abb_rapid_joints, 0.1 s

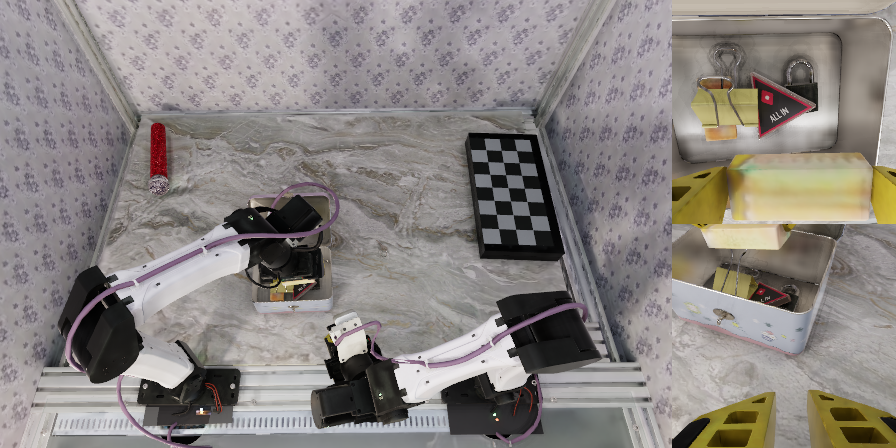R joints 102 89 45 -30 58 70, 81 -2 93, 80 32 -51, 38 -93 2, 14. L joints -49 83 63 -56 0 -50, 202 86 116, 17 -18 -97, 4 -98 19, 67. Camera -175 0 952, 51 1 -86, 0 -100 -1
T_ROB_R: MoveAbsJ [101.8,88.8,45.0,-29.9,57.9,70.2], vmax, fine, tool0;
T_ROB_R: g_MoveTo 14.0;
T_ROB_L: MoveAbsJ [-49.1,82.6,63.1,-55.8,-0.1,-50.1], vmax, fine, tool0;
T_ROB_L: g_MoveTo 67.3;

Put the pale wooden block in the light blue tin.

T_ROB_R: MoveAbsJ [101.8,88.7,45.0,-29.9,57.9,70.2], vmax, fine, tool0;
T_ROB_R: g_MoveTo 12.9;
T_ROB_L: MoveAbsJ [-49.3,83.3,61.4,-53.2,-0.2,-50.2], vmax, fine, tool0;
T_ROB_L: g_MoveTo 61.3;
